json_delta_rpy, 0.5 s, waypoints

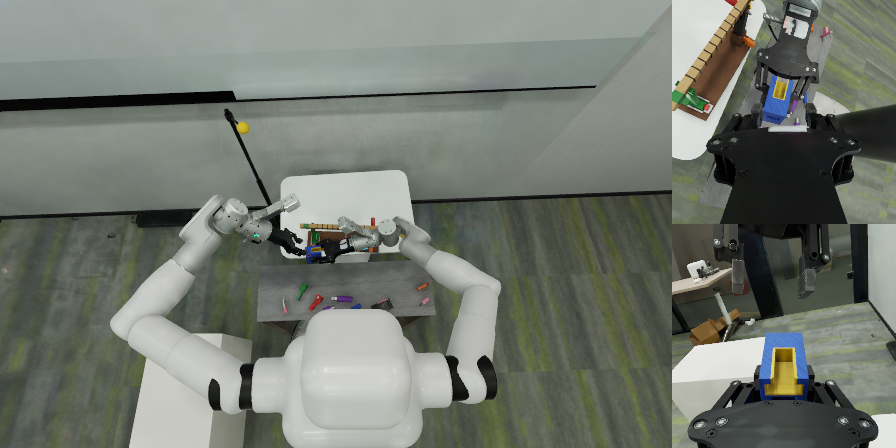R 376 93 278, -16 96 -21, 97 11 -23, 30. L 382 134 354, -9 -63 -77, -87 -32 37, 45. Camera 37 14 1368, 38 0 -93, -4 -100 -2

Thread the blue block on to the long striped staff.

{"right": {"position": {"x": 0.1, "y": -0.2, "z": 0.0}, "rotation": {"roll": -0.1, "pitch": 0.0, "yaw": 0.0}, "grip": 0.00}, "left": {"position": {"x": 2.8, "y": -3.5, "z": -13.5}, "rotation": {"roll": 5.6, "pitch": -4.3, "yaw": -11.4}, "grip": 0.62}}
